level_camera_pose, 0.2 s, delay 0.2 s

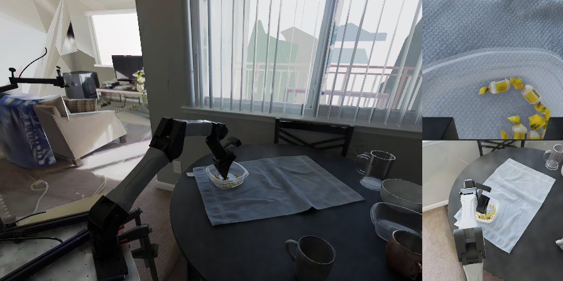R 58 556 862, 51 86 -2, 29 -19 -94, 26. Camera 587, 0 40 92, 100 0 0
R515639465551586498529481406026

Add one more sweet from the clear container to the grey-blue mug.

R514641465550587496529479407025
